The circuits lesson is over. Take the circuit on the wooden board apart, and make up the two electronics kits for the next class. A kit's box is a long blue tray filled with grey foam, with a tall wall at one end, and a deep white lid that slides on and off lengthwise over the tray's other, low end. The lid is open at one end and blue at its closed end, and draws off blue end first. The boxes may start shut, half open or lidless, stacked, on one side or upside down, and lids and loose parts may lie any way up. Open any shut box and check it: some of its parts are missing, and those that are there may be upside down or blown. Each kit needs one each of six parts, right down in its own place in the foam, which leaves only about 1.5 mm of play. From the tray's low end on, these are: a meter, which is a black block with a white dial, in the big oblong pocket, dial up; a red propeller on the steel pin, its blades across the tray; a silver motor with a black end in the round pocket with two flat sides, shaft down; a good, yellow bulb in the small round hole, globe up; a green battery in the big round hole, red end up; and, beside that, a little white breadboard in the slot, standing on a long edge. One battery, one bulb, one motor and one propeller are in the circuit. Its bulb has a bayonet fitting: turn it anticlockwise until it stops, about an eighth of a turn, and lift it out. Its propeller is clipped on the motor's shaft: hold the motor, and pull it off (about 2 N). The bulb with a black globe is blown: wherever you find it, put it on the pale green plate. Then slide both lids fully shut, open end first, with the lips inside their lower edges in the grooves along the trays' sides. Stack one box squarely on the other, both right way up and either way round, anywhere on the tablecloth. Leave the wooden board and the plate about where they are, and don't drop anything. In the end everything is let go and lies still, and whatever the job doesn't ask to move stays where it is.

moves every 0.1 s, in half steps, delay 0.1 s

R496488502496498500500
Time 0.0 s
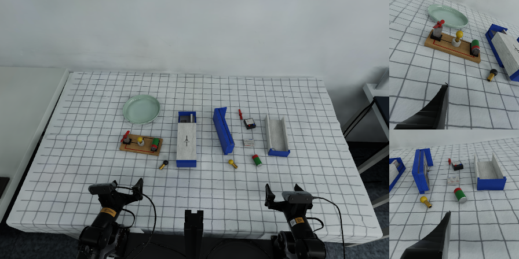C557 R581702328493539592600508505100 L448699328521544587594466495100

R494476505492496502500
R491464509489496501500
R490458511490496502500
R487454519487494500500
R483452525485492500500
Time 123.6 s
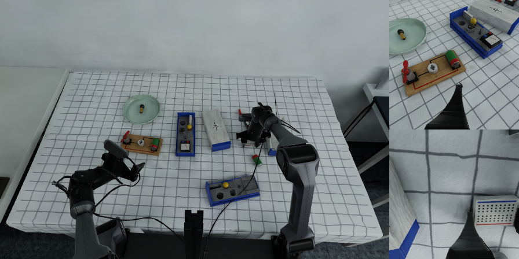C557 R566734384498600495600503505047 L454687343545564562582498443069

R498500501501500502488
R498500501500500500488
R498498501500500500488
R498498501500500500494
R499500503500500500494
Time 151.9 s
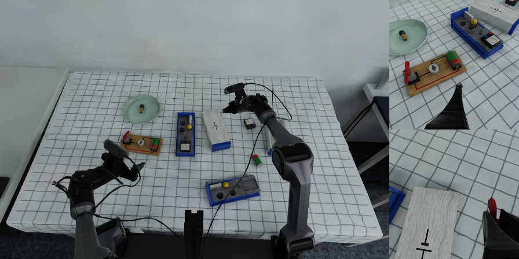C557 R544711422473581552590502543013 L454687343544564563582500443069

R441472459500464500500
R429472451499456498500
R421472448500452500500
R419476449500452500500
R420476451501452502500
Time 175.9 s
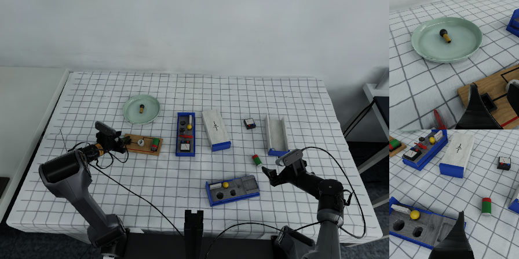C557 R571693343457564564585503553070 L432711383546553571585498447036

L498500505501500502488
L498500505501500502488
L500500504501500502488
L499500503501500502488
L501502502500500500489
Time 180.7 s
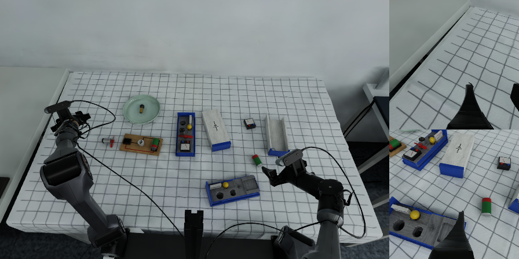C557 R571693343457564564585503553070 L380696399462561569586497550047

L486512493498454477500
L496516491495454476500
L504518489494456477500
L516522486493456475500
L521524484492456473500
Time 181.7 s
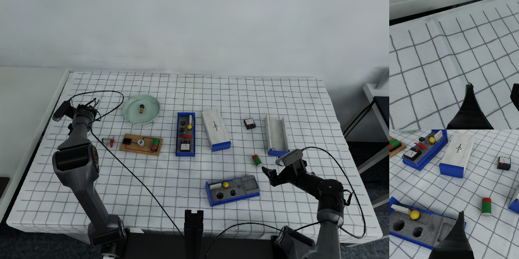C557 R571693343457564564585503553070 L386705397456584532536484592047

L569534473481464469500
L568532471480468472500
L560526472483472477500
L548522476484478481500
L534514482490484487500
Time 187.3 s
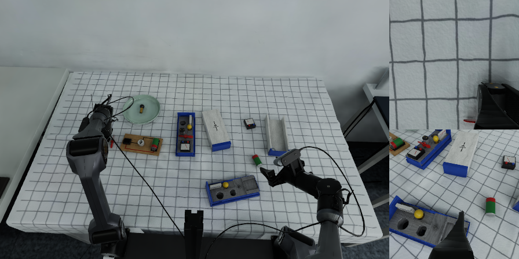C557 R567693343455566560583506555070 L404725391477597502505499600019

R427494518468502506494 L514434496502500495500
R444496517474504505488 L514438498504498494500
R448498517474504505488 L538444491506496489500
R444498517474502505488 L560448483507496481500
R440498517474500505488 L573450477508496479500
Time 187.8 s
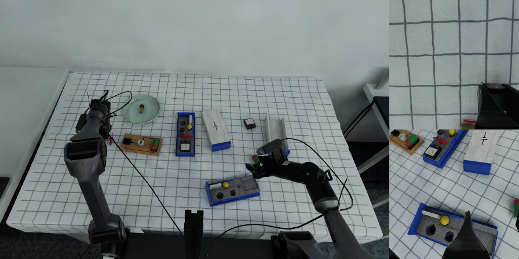C557 R553692344452575546582520554054 L406716389480598503504498600019

R440498517474502505488 L586460471506496475500
R439500515476500505488 L593470468503496474500
R436498514474500505488 L594474465505494473500
R453500508481498502490 L572480474504496480500
R452502507479498503494 L572482475504494480500
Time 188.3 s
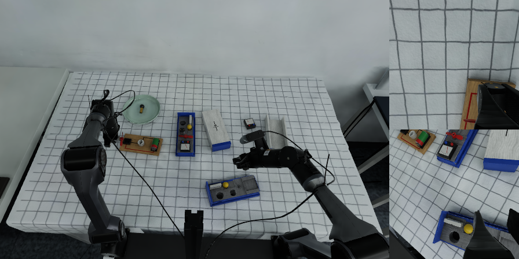C557 R539692347448580530581535548030 L422710383496600506500494600019

R446504507477498502500 L580482474505494478500
R436504510473498504500 L590484470508492474500
R454504506479498503500 L574484479508494479500
R452504505479498503500 L573486482508494479500
R443506506478496504500 L579486481508494479500
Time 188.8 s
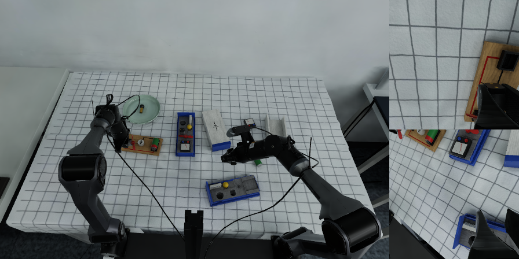C557 R530693348446582519579542544028 L433709377507599507497493600019

R433506507474496505500 L592488475508492474500
R449504504479498503500 L573488482508494479500
R446506503480498505500 L573488482508494479500
R440510503478498506500 L579488479510492478500
R432514505474496505500 L591488473510492473500
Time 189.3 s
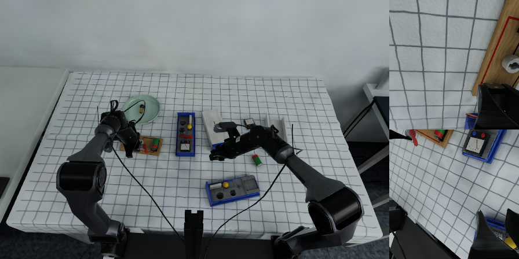C557 R518694349443582507577550539028 L446709372519598510493491599019

R448512502480498505500 L573488482508492479500
R458512500484498503500 L573488482508494479500
R462512500486498504500 L579490479507492477500
R461514501488498503500 L591490473508492474500
R469510499490498502500 L570490481508492479500
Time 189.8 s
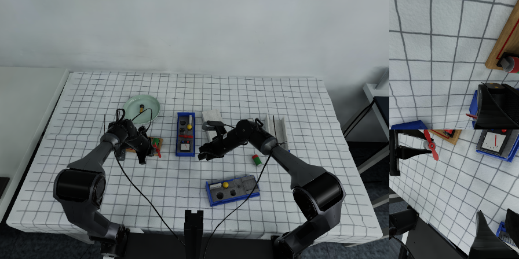C557 R508698350441581496575557533028 L462709366533593515488488599019

R481506498494500501500 L570488481508492479500
R490500498 L579488479507492477500
R493498499 L589488474507492472500
R496498500 L570488481507492477500
R496500500 L569486482507492477500
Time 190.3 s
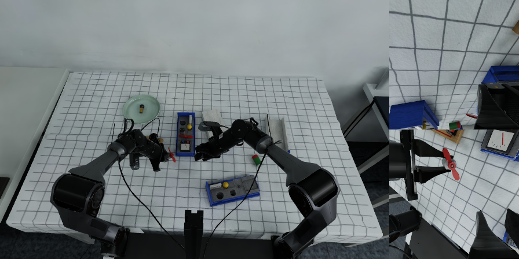C557 R506698350441580495575558531028 L476709360545587520483487598019

R496500500 L570486481507494477500
L570486479507494477500
L562486482506494480500
L546486490506496484500
L538486491505496487500
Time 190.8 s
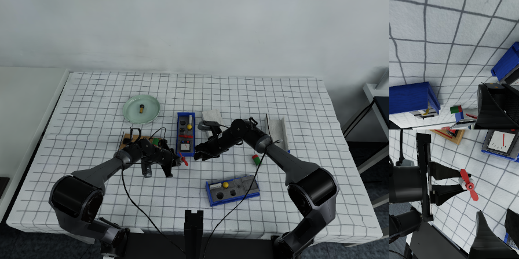C557 R506698351441580494575558531028 L486710356553582523478487597019

L533486491506498489500
L532486492504498489500
L528486494504498489500
L526486495504498489500
L523488494504498489500
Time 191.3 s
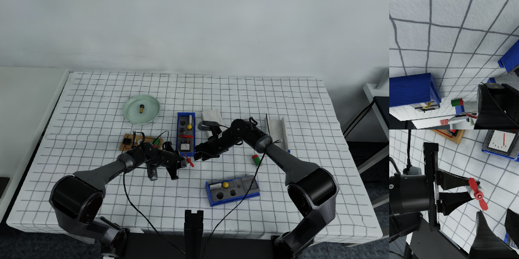C557 R506698350441580494575558531028 L491709354557578525476486596019

L523488494505498491500
L522488494503498492500
L516488497504498494500
L511488499502498495500
L508488498
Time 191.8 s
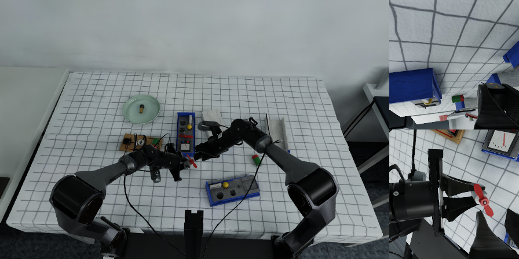C557 R506698350441580494575558531028 L494709353559576526475486596019

L508488498
L508488498
L508488498
L506490499
L503494501
hold
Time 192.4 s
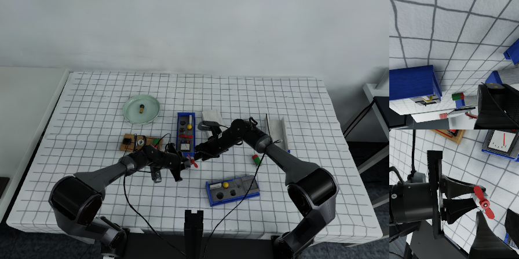C557 R506698350441580494575558531028 L494708353560575527475486596019

hold
hold
hold
R498502501511494504500
R497504499519488509500
R497508499527484512500
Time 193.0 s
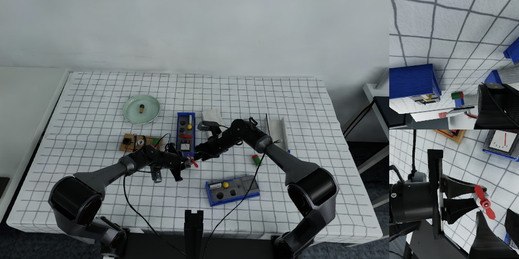C557 R505699350440580494574558534028 L495708353560575527474486596019

R496504502535484513500
R498500505537484514500
R498498505537484514500
R498500505537484514500
R500500504536484512500
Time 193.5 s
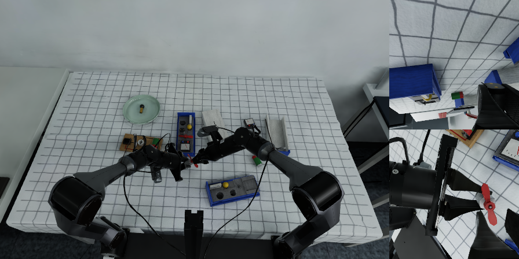C557 R504701349433575501563556553028 L495708353560575527474486596019

R501500506536484512500
R501500506536486512500
R496504506529490511500
R493506508522494505500
R493508510515498504500
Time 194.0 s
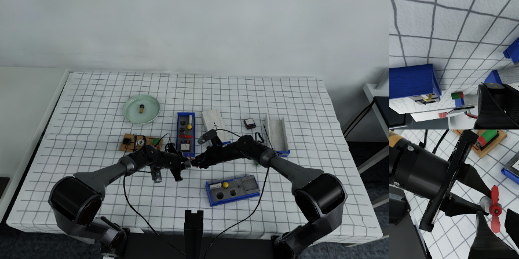C557 R502701349426567508551548571028 L495708353560575527474486596019

R497508508509500500500
R497514503
R495518503
R493520503
R494518505
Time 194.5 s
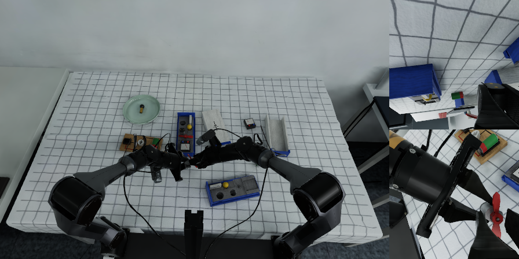C557 R500702350425566509550547573028 L495708353560575527474486596019

R498512505
R500508504
R502504504504500498494
R502504504504500498494
R504504505504500498488
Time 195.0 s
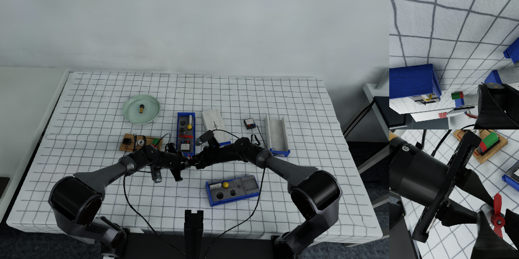C557 R499704350426566510551546573023 L495708353560575527474486596019

R504504505504500498488
R503504503502500499490
R502502499500500500493
R501502497500500500493
R501502497498500501495
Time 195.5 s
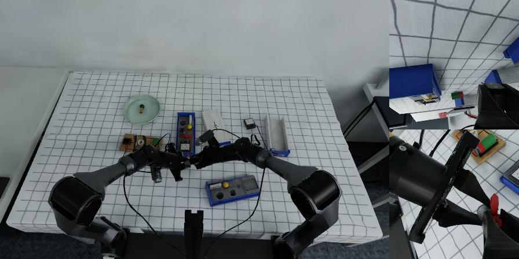C557 R499704351426566511551545574013 L494708353560575527474486596019

R501502497498500501504
hold
hold
hold
hold
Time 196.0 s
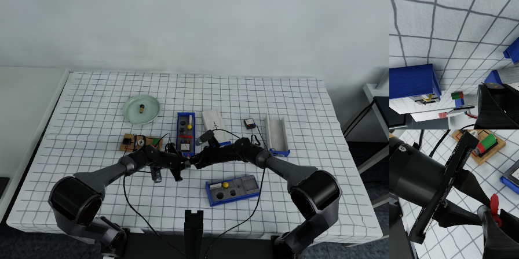C557 R499704351426566511551545573013 L494708353560575527474486596019

L500500500500500500514
L502500499500500500514
L500500500500500500509
hold
hold
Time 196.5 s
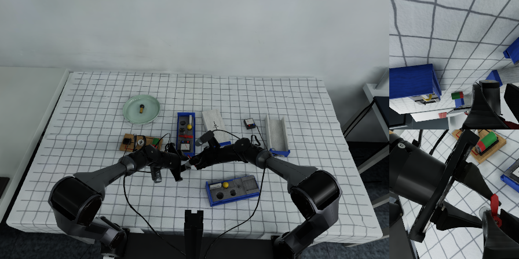C557 R499705350426566510551546573013 L494708353560575527474486596032

hold
L491488495
L481474491
L467462486501500502500
L459458482502500504500
R507482510500506504500 L457458487512500508500
R512466516499510507500 L456458496525498511500
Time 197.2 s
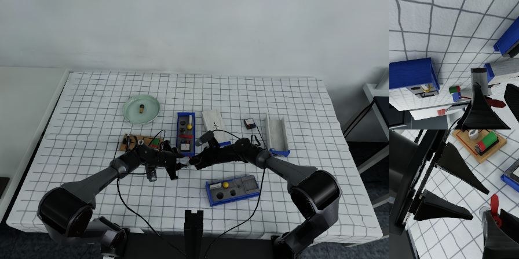C557 R499705350426566510551546573013 L490700352560573531474482595032

R522444529499518512500 L463466502529498511500
R531422539499524516500 L471470509534496511500
R529424539500522515500 L479478512528496509500
R531422534499522518500 L487478510528498504514
R536420530499520518500 L490478511528500504514
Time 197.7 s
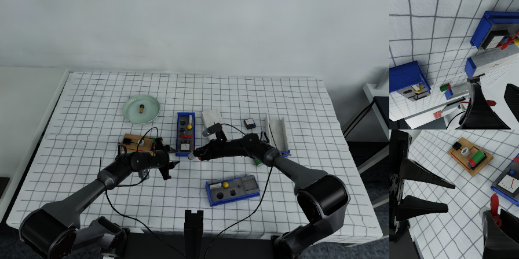C557 R504696356423561518555551566013 L484692353556569547473462588035

R538414531500522520500 L493476510530500504507
R538406524499522522500 L496472511532500503500
R537402518497522523500 L497470508532500503500
R535402513496520524500 L499470507531500501500
R528400498494516525500 L501468506532502498500
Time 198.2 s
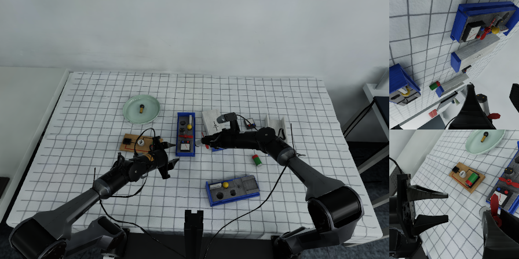C557 R511680362419552528557559557013 L483686354555558560473444578045

R522400485494512525500 L503466505532502498500
R516402477494508525500 L503466503532504498500
R507408462491502524500 L506466499532504498500
R496414449489496523500 L509464496534504497500
R491420442486494522500 L511464495533504496500
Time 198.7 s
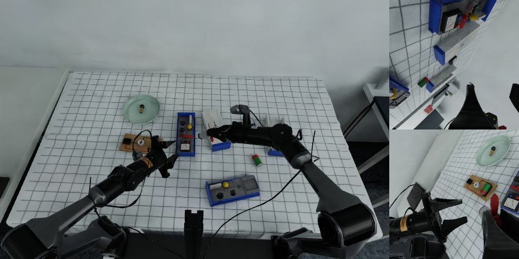C557 R514663358414541529550570550013 L483679354558543570474429565045

R488428435486488517500 L511460491533504496500
R482436427485486516500 L510458489533504496500
R481444430487484515500 L508462490531502495500
R482452433488486512500 L510460484536506492500
R487454438490486511500 L513452476540510491500
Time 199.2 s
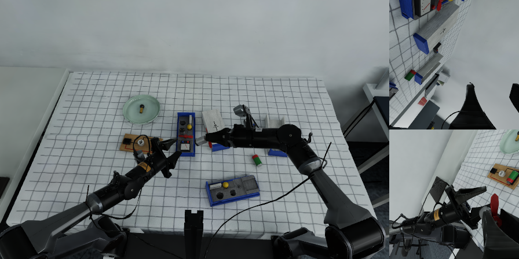C557 R511651344407534516537581545013 L486671351562522575471417548045

R491462458493492508500 L519446465542514487500
R496472478498496505500 L523442459544516486500
R499480489 L522444452543516484500
R500484496 L520444449542518481500
R500484496 L520446449537518481500
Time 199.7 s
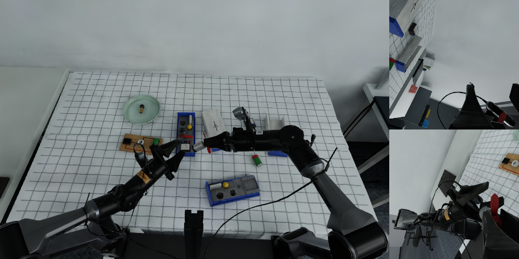C557 R510648339406532511534583544013 L489662344569497572467410528045

R500484496 L518452452532518483500
R500486496 L517462457526516486500
R501490497 L512474468520512491500
R500496500 L512480474515510493500
L514486478511510495500
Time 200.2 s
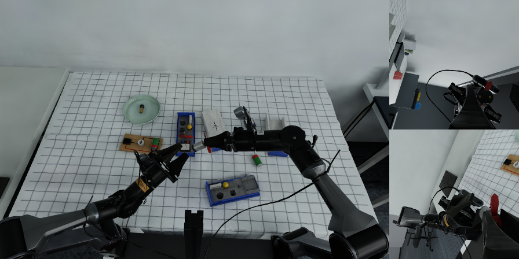C557 R510646339406531512533583544013 L491655337574477563459410514045

L515488480509510496500
L516490482509508496500
L516492482509508496500
L514492483509508496500
L513494485508508498500
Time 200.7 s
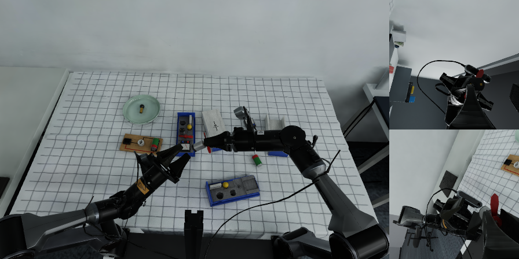C557 R510646338406531512533583544013 L492650333575467558454412510045

L514500487504506500500
L512506492
L509506496
L508508498
L506508499
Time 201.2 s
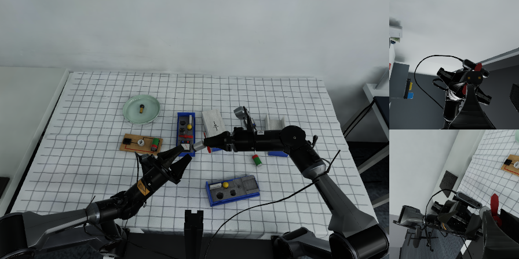C557 R510646338406531512533583544013 L493649332576466555453412509045

L506508499
L505506497
L504504498
hold
hold
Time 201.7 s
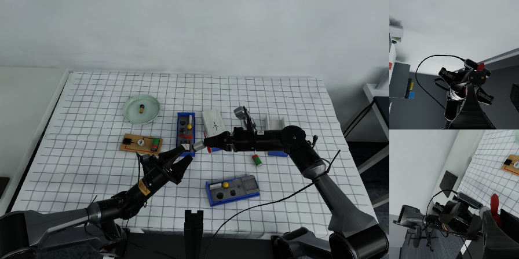C557 R510646338406531512533583544013 L494650332576466555454412509045

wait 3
L508504507
L516508515500498500500
L514506511
L512496512
L513488514
L514484516
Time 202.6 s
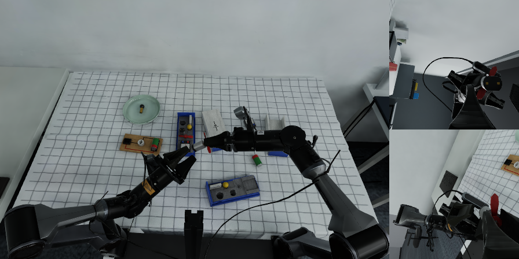C557 R510646338406531512533583544013 L497653334577469555457410510045

L511482515499498494500
L510482513
L512482512
L513482514
L507482510
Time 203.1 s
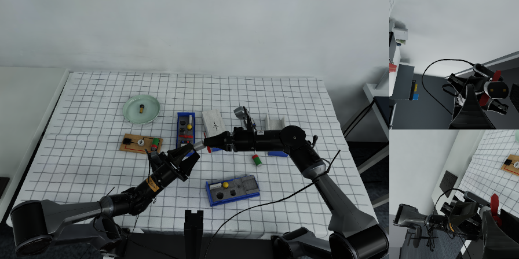C557 R510646338406531512533583544013 L500653336577469556457410509045

L503484507
L500486504497500495494
L500488504498500496494
L500488504498500496488
L500488504498500496488
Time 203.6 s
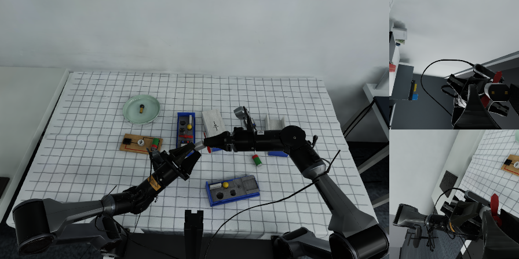C557 R510646338406531512533583544013 L501652336577468556456411509038

L500492504498500496488
L501498502499500498488
L500502500498500501488
L500502500498500501488
L500502500498500501494
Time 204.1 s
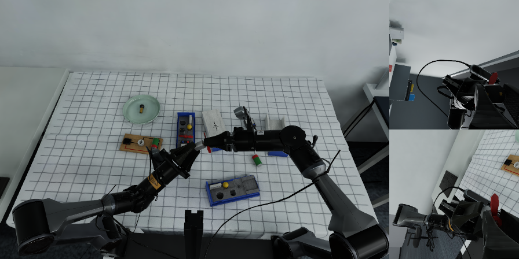C557 R510646338406531512533583544013 L500651337576467556454411509024

L500502500498500501494
L500502500498500501494
L500502500500500500504
hold
hold
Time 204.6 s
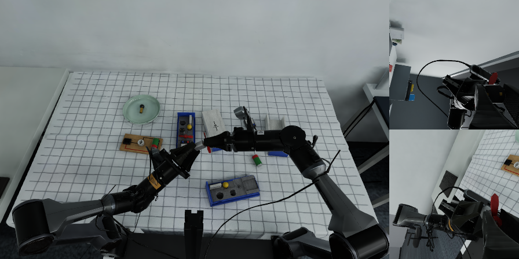C557 R510646338406531512533583544013 L500650337576467556454411510024

R506498499
R512494501
R519492502
R521488502
R519490502
R518490501
R518490501
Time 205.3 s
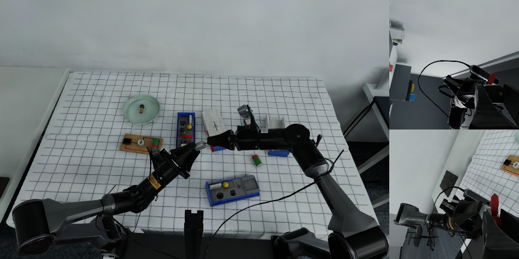C557 R512645339406531511533584544013 L500651337576467556455411510024

R520490500
R518490501
R513494499
R506496499
R504498500
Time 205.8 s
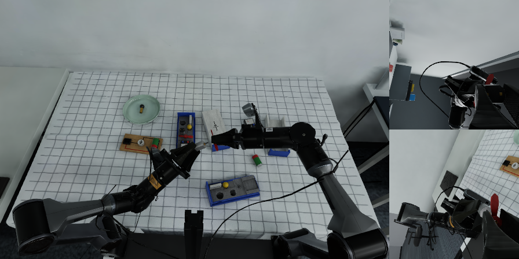C557 R515644339406531511532583545013 L500651337576467556455411510024

R504498500
R504498500
hold
hold
hold
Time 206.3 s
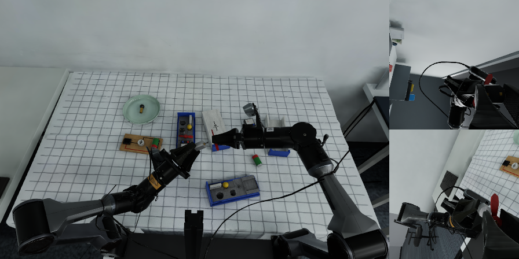C557 R515643339406531511532583544013 L500651337576467556454411510024

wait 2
R516502501495506498500
R533504505491512495500
R536518507484522490500
R530538508480530485500
R527556510477534478500
